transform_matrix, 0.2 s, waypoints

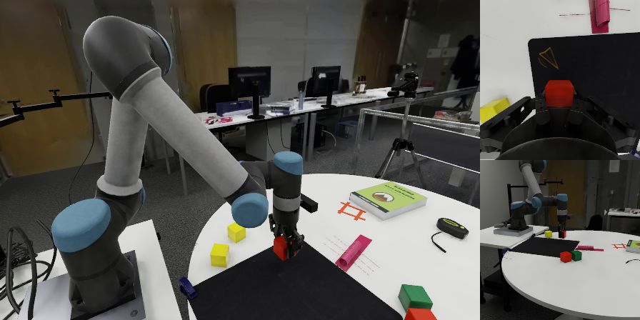R 490 -136 66, 0 0 -100, 1 -100 0, 46. Camera 117 -572 588, 43 82 -38, 88 -48 -3
matrix: 1.000 0.013 0.002 0.490 0.013 -1.000 0.000 -0.136 0.002 0.000 -1.000 0.066; gripper: 0.046

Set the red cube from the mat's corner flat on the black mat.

matrix: 0.998 0.066 0.002 0.489 0.066 -0.998 0.000 -0.154 0.002 0.000 -1.000 0.042; gripper: 0.006
